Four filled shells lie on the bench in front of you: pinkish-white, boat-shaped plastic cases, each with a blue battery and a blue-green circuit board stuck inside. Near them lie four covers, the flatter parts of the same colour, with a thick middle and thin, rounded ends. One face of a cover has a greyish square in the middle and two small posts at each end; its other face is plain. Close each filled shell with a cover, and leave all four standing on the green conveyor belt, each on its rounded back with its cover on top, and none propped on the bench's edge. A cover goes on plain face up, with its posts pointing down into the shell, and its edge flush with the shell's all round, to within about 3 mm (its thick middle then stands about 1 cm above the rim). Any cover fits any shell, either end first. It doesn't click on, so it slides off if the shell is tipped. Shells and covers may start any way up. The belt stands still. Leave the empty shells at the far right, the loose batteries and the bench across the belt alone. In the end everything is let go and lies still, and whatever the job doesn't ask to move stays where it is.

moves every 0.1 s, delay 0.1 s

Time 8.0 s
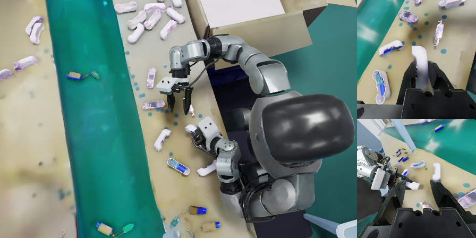C578 R502688294500547412419552528050e543668343 L515708284449571548580519557023e544685224

R501497498 L491489501496517515490
R500496499 L490488501497517515490
R500496499e500493505 L491488502497517515490
R499496499e500492505 L490488502497517516490
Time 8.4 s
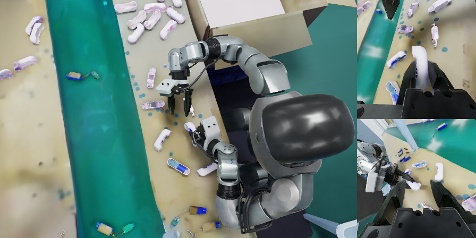C578 R502688293502546411419553526050e543668343 L513705284449566555586535537023e538678219

R500497499 L490487503497517516490
L490487502497517516490
L490487503497517516490
L490487503497518516490
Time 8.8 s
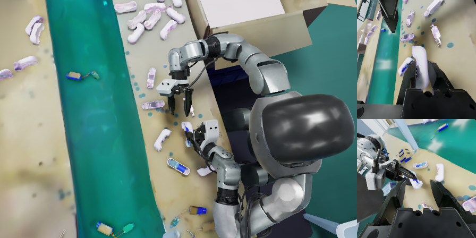C578 R502687293502545411419553525050e543667344 L509703283450561561584552516023e535669213

L490486503497518516490
L488487501497517517490
L488487501497517517490
Re500494504 L487487501496517517490
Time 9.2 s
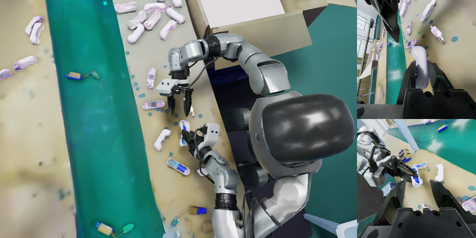C578 R502687293502545411419553525050e543666344 L506699283454556569574567496023e533661209

Re500493504 L488487501496516516490
L489488501497514514490
L490490501498512512490
L492491501499507508490
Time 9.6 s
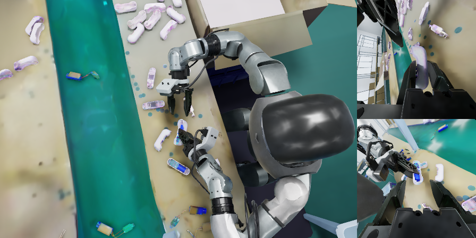C578 R502687293502545411419553525050e543665345 L503697283459553574561577480023e533656207

L492491500499506508490
L491490500499507509490
L489489499498509511490
L490489500498508510490
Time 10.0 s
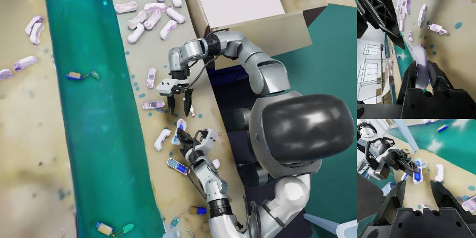C578 R502687293502545411419553525050e543665345 L502696283462551577553580472023e533654207

L492491500499505507490
L494493500501502504490
L494493500501500503490
L493493500501499503490
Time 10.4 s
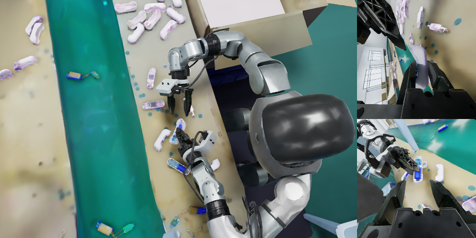C578 R502687293502545411419553525050e543665345 L501695283464551578547582468023e533653207

L493493500501499503490
L494493500501499503490
L496494500
L498496500
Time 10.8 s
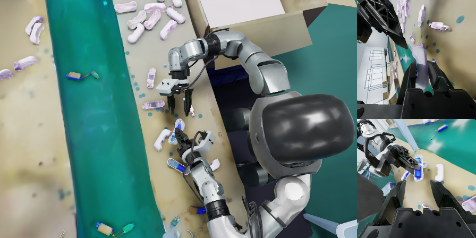C578 R502687293502545411419553525050e543665345 L500694283463550578546583468023e533652207

L499498501
hold
hold
hold
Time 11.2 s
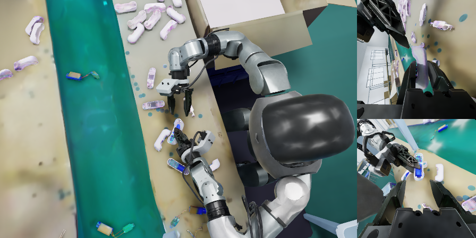C578 R502687293502545411419553525050e543665345 L500694283462549578545584469023e533652207

hold
R498504490504499500500
R496509480508498499500
R498512476507498499500
R502514480504499498500
R502512485
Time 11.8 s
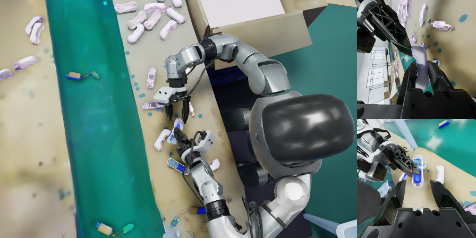C578 R501689287503550414419552527050e538666343 L500694283462549578545584469023e533652207

R501508488
R500504492501499501487
R500502495500499501487
R500500497500499501460
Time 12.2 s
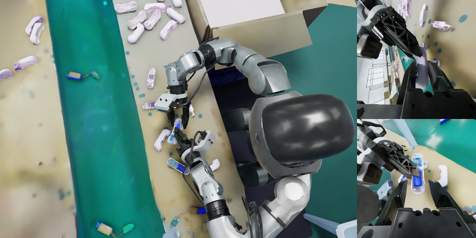C578 R501692283504551414419552528041e537668341 L500694283462549578545584469023e533652207

R500500497500499501461
R500500498500499500475
R500500498500500501475
R500500498500500500475
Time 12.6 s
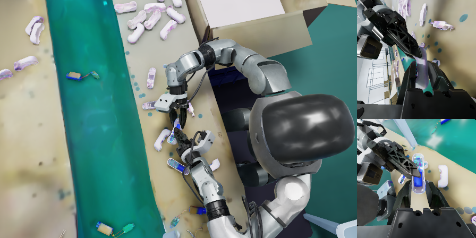C578 R501692283504551414419552527025e537668341 L499694283462549578545584469023e533652207

L501500500500500500516
L501500500500500500516
L501500501500501500513
hold
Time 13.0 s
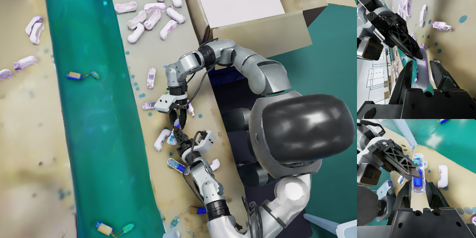C578 R501693283504552415419552528025e537668340 L500694283462549579545584469036e533652207

hold
L498501498
L499501498
R487504497501505504490 L505496488499500499516
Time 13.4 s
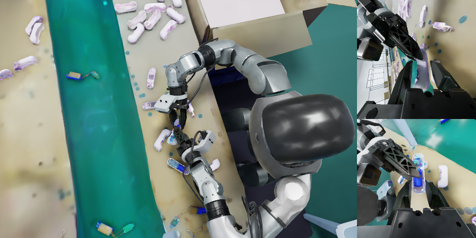C578 R501693283504552415419552528025e537668340 L500694283463549579545584469037e533652206

R475510494503511507490 L510490478498500499516
R464514494505516510490 L520494475492503495509
R461515496506518510490 L527502479487506491500
R461514497506519509490 L528511481484507488500
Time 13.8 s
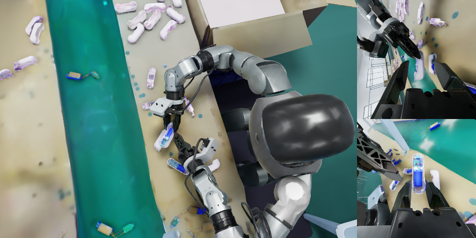C578 R493696280490554416419545539025e536672336 L502691275463555575545581463053e537647202

R461513498506519509490 L526514481483506487500
R463512499507520508490 L525516482482505487500
R464512500507520508490 L524516482482505488500
R467511500508520507490 L523517482482505488500
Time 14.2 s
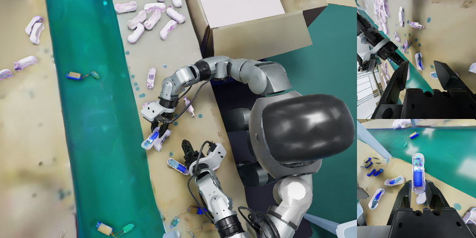C578 R481700278466557425427534559025e534676330 L510694269476573564550566444053e539642200

R468511501508520506490 L522517481482504487500
R472510501508519505490 L522516481482504487500
R474511502509520505490 L522516482482504487500
R477510502510519504490 L522516481482504488500
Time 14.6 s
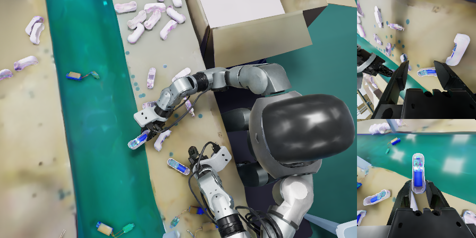C578 R471704276446560440441524577025e533680322 L516698262489587547553545428053e538640201

R480509502510519504490 L522516481481504488500
R487505503507512503490 L516511487488502491500
R492504502507511502490 L515510488489502492500e496504503
R492503501508511502490 L514509487489502492500e496505503
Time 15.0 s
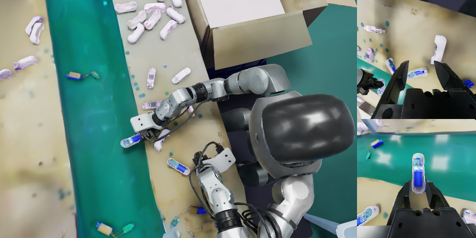C578 R465707277435563458457515589025e532682314 L521702257501595530552525419053e536639203

R493502499508511502490 L513509489489502493500
R495501501506507502490 L508505493493501495500
R497500500505505501490 L507505493494501496500
R498500499505505501490 L508505493494501496500
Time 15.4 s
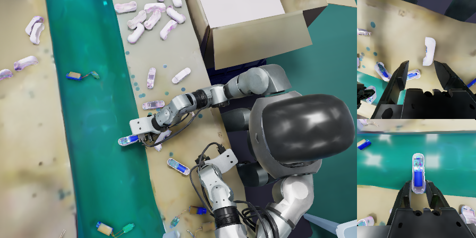C578 R463709277430565470467508594025e532682309 L525704254508598520551513415053e535640204

R499500497504504501490 L508506492493501496500
R499500497505504502490 L508506492494501495500
R498499497505504502490e501501487 L509506492494501495500
R498498496504504502490 L508506493494501495500
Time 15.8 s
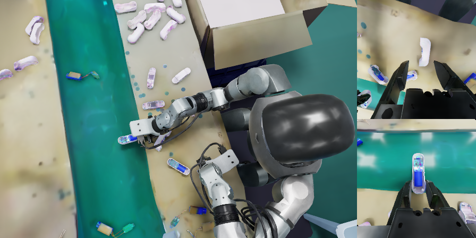C578 R463709277428566477473505596025e533683306 L527705253511598514550506413053e534640206

R498498498504503502490 L507505494495500496500
R499498499503501502490 L504503495496499497500
R499497496 L503502496498499498500
R499496495 L503502498
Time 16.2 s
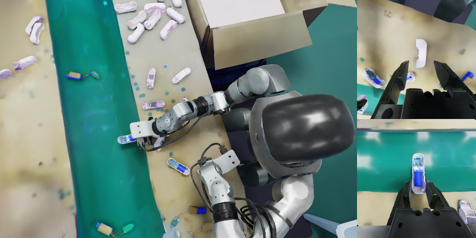C578 R463710277427566482477502597025e533683303 L528706252514599509548502412053e533640206

R500497495 L503502498
R500498496 L503502498
R500498497 L503502498
R500498498 L502501499
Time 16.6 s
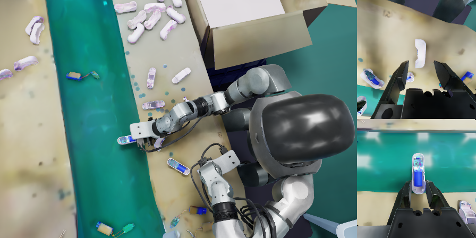C578 R463710277427566482477501597025e533683303 L528706251514599509549501413053e533640207

R499498499
hold
hold
hold
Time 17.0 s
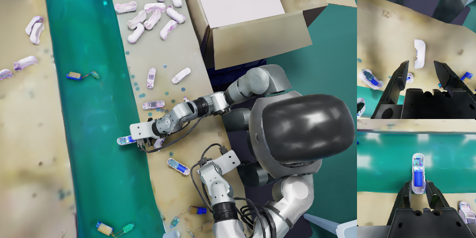C578 R462709276427565482476501597025e533683303 L529706251515598509549500413053e532640207

hold
R495507499 L502513500
R490514498500501499490 L503526500
R491520499 L501530500
R493521500 L497526500
R497518500 L497519500
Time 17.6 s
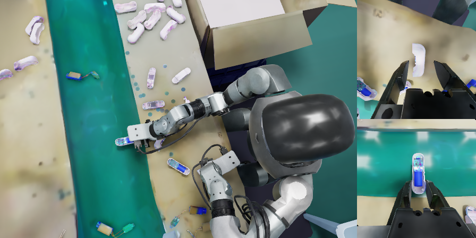C578 R460713276427566482477501597025e532682302 L531714251517598509549499413053e531645208

R498515500 L497514500
R499511500 L497508500500500502488
R501511501 L498505500500500501488
R501506500500500500516 L498502500500500501460
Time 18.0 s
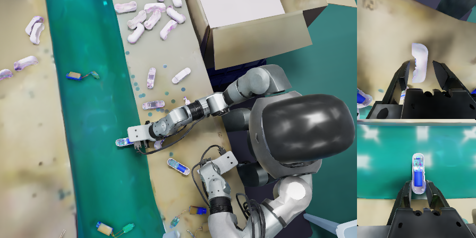C578 R459718276427566483477501597025e532682302 L530719251516598508550499413046e530648209

R501504500500500500516 L499501500500501501460
R501503500500500500513 L499501500500501501472
R502504500 L499501500500501501479
R502503500 L499501500500501501479
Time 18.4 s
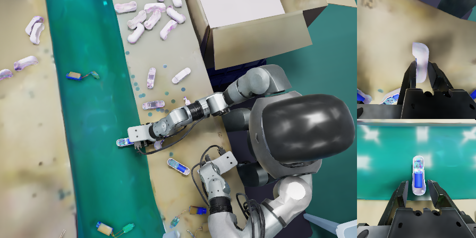C578 R458719276426565483478500597039e532682302 L530719251516598508550499413022e530648209

R503503500 L499501500500500501479
R502503500
R501502500
hold
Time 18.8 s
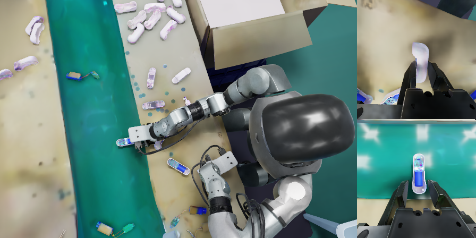C578 R459719276426565483478501597039e532682302 L530719251516598508549500413022e530648209

R500494500 L500491500
R500488500 L500482500
R500481500 L492474501504496503490
R500478500 L485472503508493506490
